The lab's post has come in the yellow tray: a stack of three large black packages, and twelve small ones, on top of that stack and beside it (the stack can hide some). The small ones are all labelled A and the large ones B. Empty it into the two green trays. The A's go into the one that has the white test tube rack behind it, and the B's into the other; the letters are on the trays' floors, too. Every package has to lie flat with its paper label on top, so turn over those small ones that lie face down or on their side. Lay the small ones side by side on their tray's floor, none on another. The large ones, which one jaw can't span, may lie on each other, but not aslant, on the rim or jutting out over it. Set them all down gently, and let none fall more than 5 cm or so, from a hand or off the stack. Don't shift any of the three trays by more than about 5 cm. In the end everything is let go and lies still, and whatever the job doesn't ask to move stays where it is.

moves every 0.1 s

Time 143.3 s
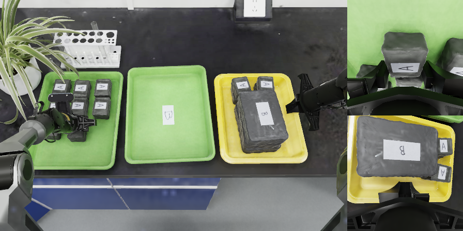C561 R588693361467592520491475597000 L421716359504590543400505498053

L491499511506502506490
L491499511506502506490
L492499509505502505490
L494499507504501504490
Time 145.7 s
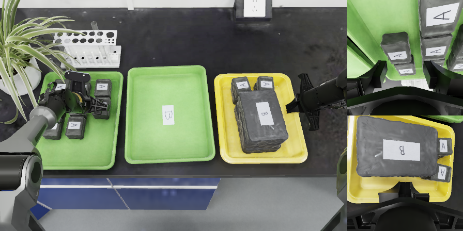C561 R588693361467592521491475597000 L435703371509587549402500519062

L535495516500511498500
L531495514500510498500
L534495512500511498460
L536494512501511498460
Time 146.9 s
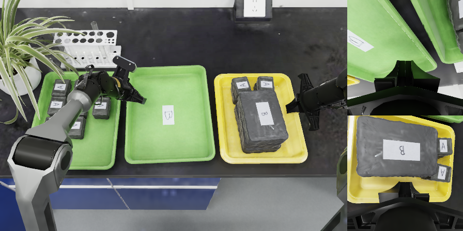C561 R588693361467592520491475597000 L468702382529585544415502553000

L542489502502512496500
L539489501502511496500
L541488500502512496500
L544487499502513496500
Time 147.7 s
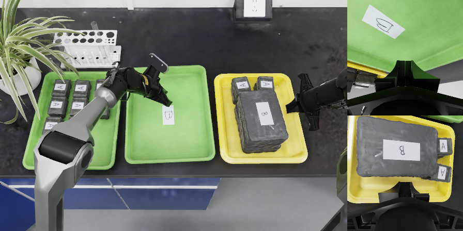C561 R588693361467592520491475597000 L493701382543582537432503573000

L543485492502512495500
L544484490502513495500
L542483490502512495500
L543482487502513494500
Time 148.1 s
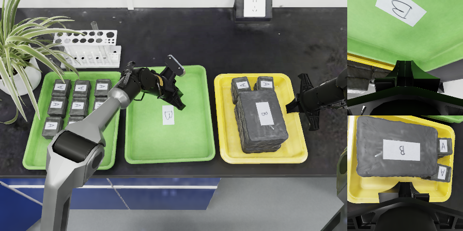C561 R588693361467592520491475597000 L506701379550581532443502582000

L544481485502513494500
L542481485502513494500
L543480483502513494500
L544480481502514493500
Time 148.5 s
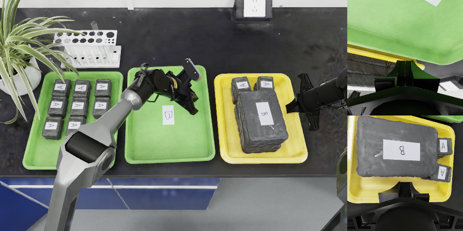C561 R588693361467592520491475597000 L519700375556579526455502589000

L541480481502513493500
L542479479502514493500
L543478477502514493500
L541477476502513493500
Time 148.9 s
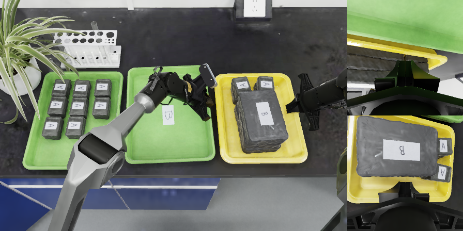C561 R588693361467592520491475597000 L529700371561577521466501594000

L539477475502513493500
L535476476501512493500
L531476478501511493500
L525476481501509493500
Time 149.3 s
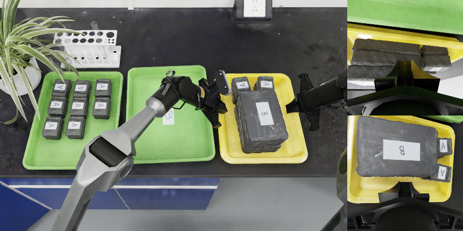C561 R588693361467592520491475597000 L541699364565575514479500598000

L521476483500508493500
L518476485500507493500
L516476486500506494500
L515476487500505494500
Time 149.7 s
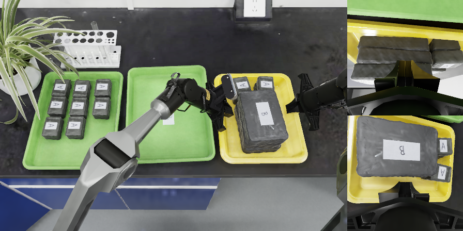C561 R588693361467592520491475597000 L545699361567574511485499599000

L514476487500505494500
L513476487500505494500
L513476487499505494500
L512476488499504494500
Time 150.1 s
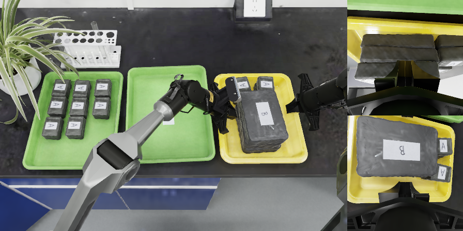C561 R588693361467592520491475597000 L547699359568573509488498599000

L510476490499503494500
L508476491499503494500
L507476493499502494500
L506476493499502494500
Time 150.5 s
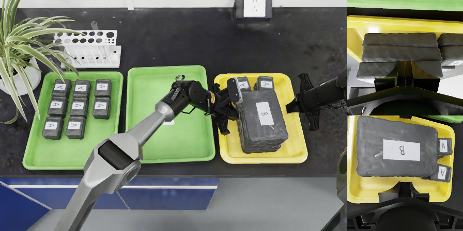C561 R588693361467592520491475597000 L548699358568573508490499599000

L506476493499502494500
L505476494499502495500
L504478495500501496500
L502482497500501497500
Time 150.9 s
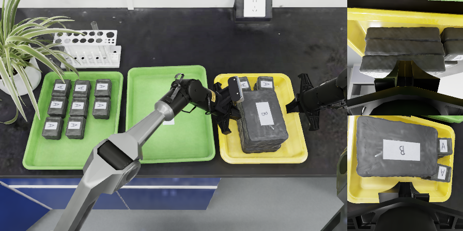C561 R588693361467592520491475597000 L550695357570571507491500600000

L502488498
L501496499
hold
hold
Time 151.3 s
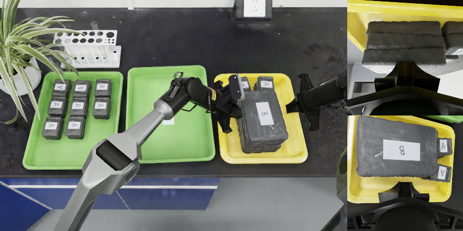C561 R588693361467592520491475597000 L550693357571570506492500600000

hold
R500508500 L500510500
R500516500 L500519500
R499523500 L500525501
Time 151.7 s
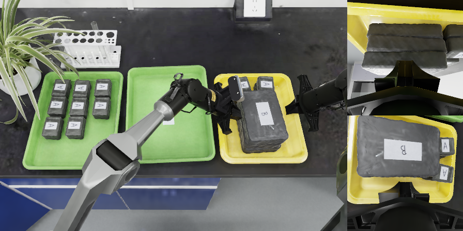C561 R588695360467592519491476597000 L550696356572570506491501600000

R499525500 L501526502
R498518501 L502520502
R497511502 L502517501
R494504502 L504511500
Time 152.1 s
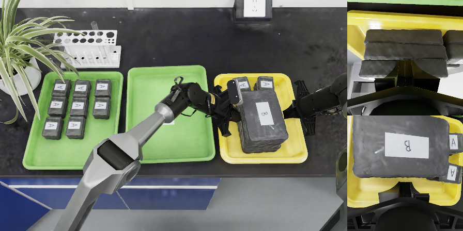C561 R588701360468593519491477597000 L550700357572569506491500600000

R492501501 L507507500
R487500500 L510505500
R484499499 L511503500
R488498500 L507504499
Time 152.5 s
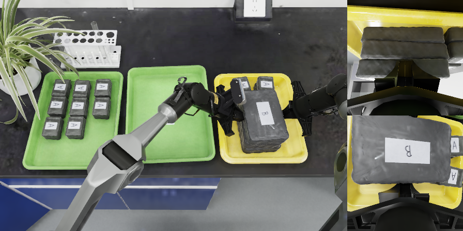C561 R586701360468593519491477597000 L553700358572569506491500600000

R488497500 L507505498
R486497499 L509505497
R486497499 L509505497
R486497498 L509505497
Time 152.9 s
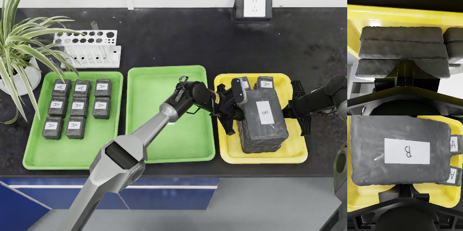C561 R586701360469593520492476597000 L553700358571570506491500600000

R486497498 L508505496
R486497498 L508505496
R486497498 L508505495
R486497498 L508504495
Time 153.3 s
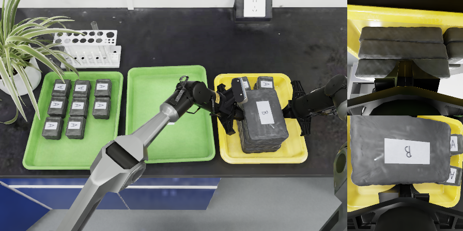C561 R586701360470593521492476597000 L553700358571570506491500600000

R485497498 L508504495
R486497498 L508504496
R488494495498497504500 L507497496501500498500
R489491493496496506500 L506491495501499496500
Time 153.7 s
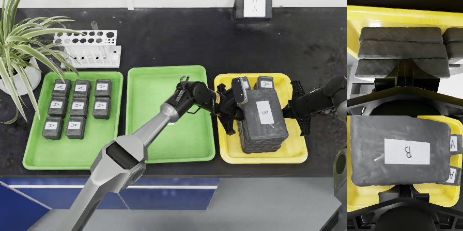C561 R586701360470593521492475597000 L553700358571570507490500600000

R489491493496496506500 L506491495501499496500
R489492493496497506500 L507492495501500496500
R490495494497498505500 L508492495501501497500
R490496495498498504500 L508492495501501497500
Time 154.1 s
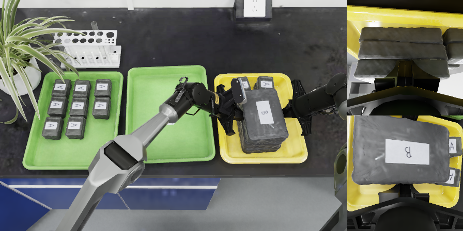C561 R585700360469593520491476597000 L553700358571570508490500599000

R490497495498498504500 L508492496501500497500
R490497495498498504500 L507492496501500497500
R490497495498498504500 L508492495501501497500
R490497495498498504500 L508492495501501497500
R491497496498498504500 L508491496501501497500
R491497496498498504500 L508491495501501497500
R491497496498498504500 L508491495501501497500
R491497496498498504500 L508491495501501497500
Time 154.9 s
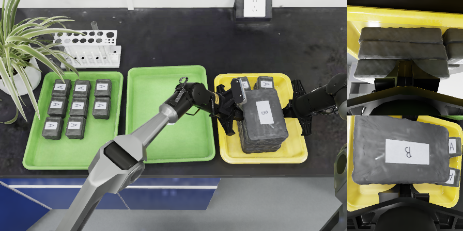C561 R585700360468593520491476597000 L553700358571570508490500599000

R491497496498498503500 L508491496501500497500
R488489496498498503500 L504482495501501497500
R486480497498498503500 L501472495501501497500
R481480497499499503500 L496473495
R477484498 L491475496501500497500
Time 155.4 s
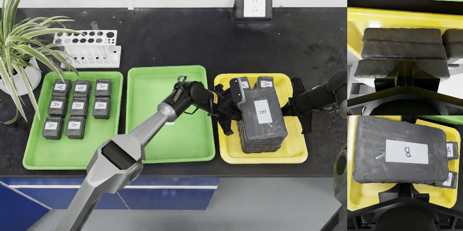C561 R583696359467592519491477597000 L551699358570571507490501600000

R475490499 L489477497501500496500
R475494500 L488479498502501496500
R474496500 L487479499502501495500
R473498501 L485479499502501495500
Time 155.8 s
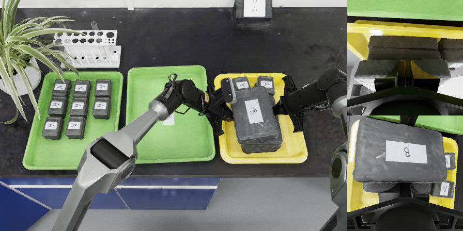C561 R576695359466592518490478597000 L544699357569572505491502600000

R471498501501502501500 L482479500502501495500
R469498503 L480479500502501495500
R466498503 L477479500502501496500
R463498504 L474480500502501496500
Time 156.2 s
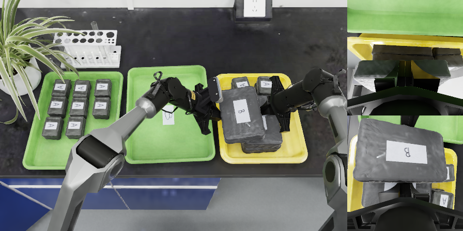C561 R566694359466592518491478597000 L534699358568573505492502600000

R461498504502502500500 L472481499502501497500
R460498504502503501500 L471481498501502497500
R459498504502503501500 L471482498501502498500
R459498504502503501500 L471483497500502498500
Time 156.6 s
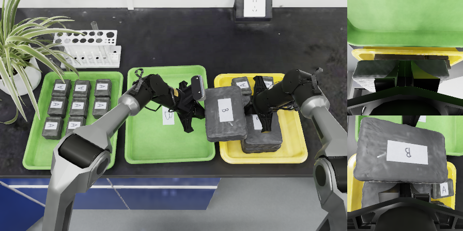C561 R554694359466592518493478597000 L521698359567574506492500600000

R458498505503502500500 L470484495499503499500
R458497506503502500500 L470485494499503500500
R456497507503501501500 L469487493498503501500
R455497508504501501500 L469488493498503502500
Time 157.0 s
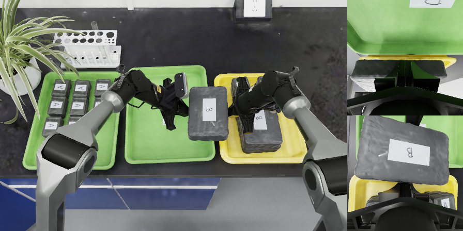C561 R542694358467593517495480598000 L509696360564577506493498600000

R454498509504501501500 L468491493497503503500
R453498510505501501500 L468492492497503503500
R452497512506500501500 L467495491497503504500
R451497513507500501500 L466498490496503505500
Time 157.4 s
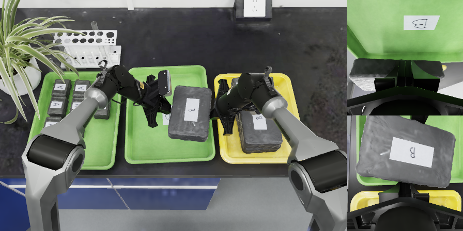C561 R528696357468594515495482598000 L495695361558582507493497600000

R450498515507500502500 L465502489495503506500
R449498516508501503500 L465506488495502507500
R459508518509501503500 L474520488494502508500
R468517519510501503500 L484532487494502508500
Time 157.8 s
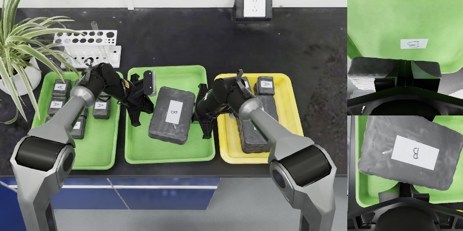C561 R515702355469594513495485599000 L482697362549587508493495600000

R479523522511501503500 L495541487493502509500
R487526523511501503500 L501547488493502509500
R491513523511501503500 L505537487493502506500
R492508523511501503500 L506533487492501506500
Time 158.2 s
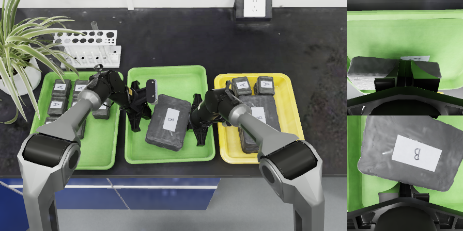C561 R513714355470595511495487599000 L480707362540591508494494600000

R492504524512500504500 L505531487493501506500
R492499524512500504500 L505526487493501505500
R492498524513500504500 L505525487493501505500
R493498524512500503500 L506525486493501505500
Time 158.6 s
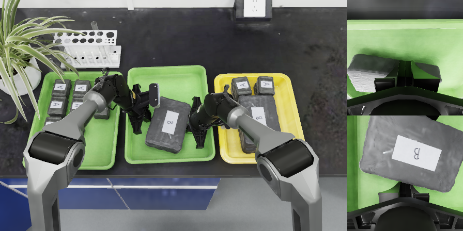C561 R513718355469594512495485599000 L479712363535593508493494600000

R494500524512501503500 L507523486493502504500
R494499523511501502500 L509519485493502503500
R495499522510500502500 L510514484493502501500
R499499521510500501500 L507511484493502501500
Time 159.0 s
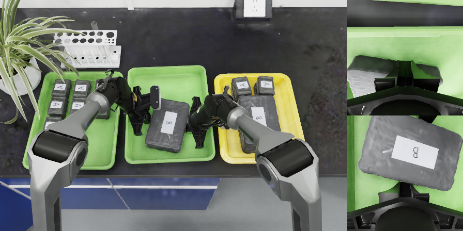C561 R512718356469594514495484599000 L479715363532595508493494600000

R502499521510500501500 L504512484493503501500
R503499521509500501500 L503512484493503501500
R506499521509501501500 L500512484493503501500
R508498521509501500500 L497511484493503502500
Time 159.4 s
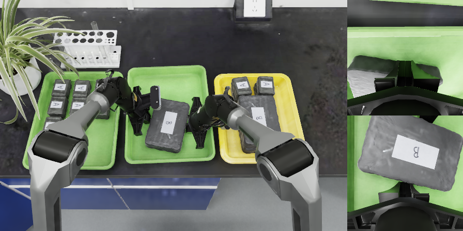C561 R512719356468594514494483598000 L479715363532595508493494600000

R510497521509501500500 L495511483493503502500
R510497521508501500500 L495511483493502502500
R509496521508501500500 L495511483493502502500
R509496521508501499500 L496511484493502502500
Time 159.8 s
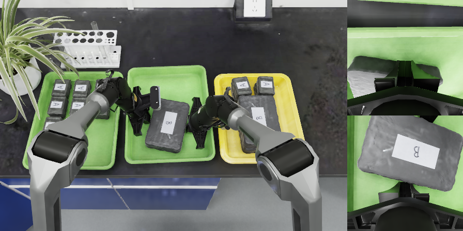C561 R512719356467593514494483598000 L479715363532595508493494600000

R509496521508502499500 L496511484493503502500
R509496521508502499500 L496511484493503502500
R509496521508502499500 L496510486493502501500
R508496519508501500500 L497509488494502501500
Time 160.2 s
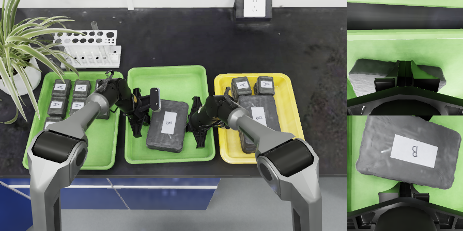C561 R513719357468593517494480598000 L478716361531595505494497600000

R507497516506501500500 L497507491496501501500
R505498511504501500500 L497505496
R503499505 L497503500
R503500501 L497500503
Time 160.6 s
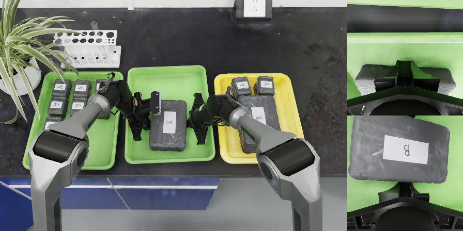C561 R513718360467592521495476597000 L478718358531595501496500600000

R502500500 L497499504
R502500499 L497498504
R502500499 L497499503
L498498503
L498499503
L498499503
L499499503
L499499502
L499499502
L499499502
hold
R502492499 L497490501
R504483499 L494481500
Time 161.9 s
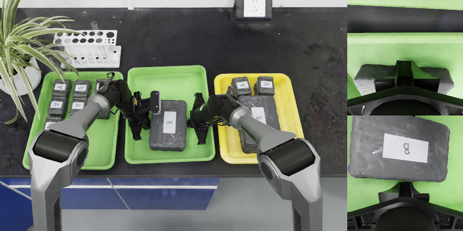C561 R514718360468592521495476597000 L478717359531595502495500600000

R511471504 L496469500500500499500
R517461511503500501500 L499460501500500498500
R522463515504501501500 L516468504501500496500
R524469516505500501500 L530480506502499494500
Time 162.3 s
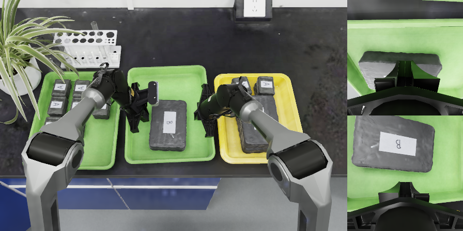C561 R520708364468592523495474597000 L479707361533594504495498600000

R523475515504500501500 L539490506502499493500
R523478514504499500500 L547495504501499491500
R522478513504500500500 L550498503501499491500
R522478513505500500500 L551497505501498490500
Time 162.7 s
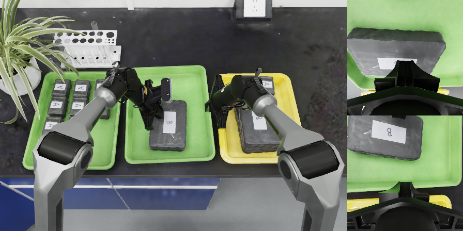C561 R528702368468591526495471596000 L492706363540592505496497600000

R515483509504500501500 L538497504501498492500
R516485508504499501500 L539495503501498492500
R518485509503499501500 L542494503502498491500
R522484509503500500500 L550493503502498490500
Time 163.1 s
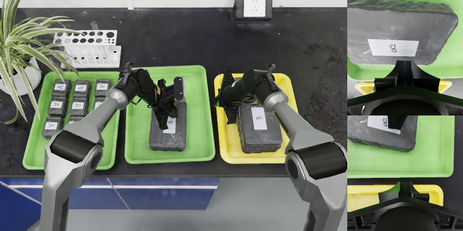C561 R536699371469591528494468595000 L503706364546589506495496600000

R515485508503500501500 L540493501501499491500
R515486507503500501500 L540492499501498491500
R517486506503500501500 L543491499501498490500
R521486506503500501500 L550490499501498489500
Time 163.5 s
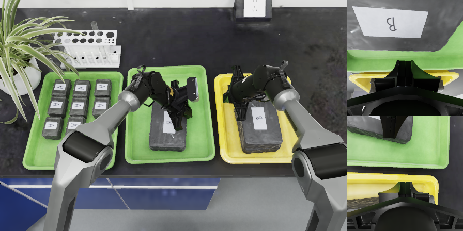C561 R542696372470590530494467594000 L515706363552585506494496600000

R515487506503500501500 L541490498501498491500
R516488505 L541489496501498490500
R518489504 L543487496501498489500
R522489503502500501500 L549485495501498488500
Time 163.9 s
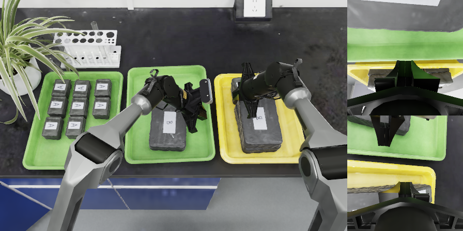C561 R550694373470590531493466594000 L527706362558581506494497600000

R526490502 L552484492500498488500
R528491501501500500500 L552484489499498487500
R522494499 L543484491500498489500
R525497496499499501500 L542483491500497488500
